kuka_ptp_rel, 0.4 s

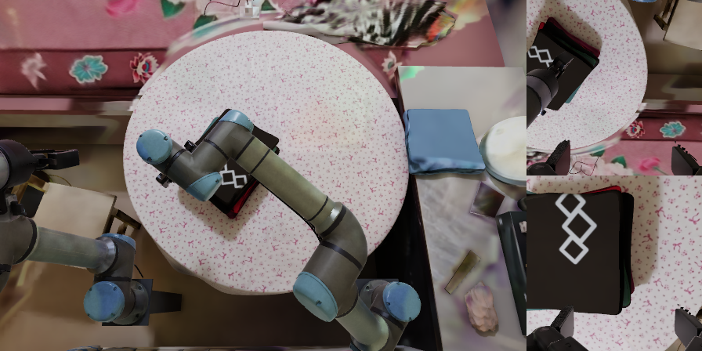R joints 144 -52 35 -81 -100 2, 382 220 365, 21 1 -98, -77 62 -16, 88. L joints 0 -108 32 -15 -60 -89, 268 393 723, 49 -1 -87, -1 100 -1, 88. Camera -2 0 1355, 34 -2 -94, 0 -100 2

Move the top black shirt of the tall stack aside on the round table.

R: PTP_REL {A1 -0.60, A2 1.95, A3 2.80, A4 -2.44, A5 0.11, A6 -1.16}
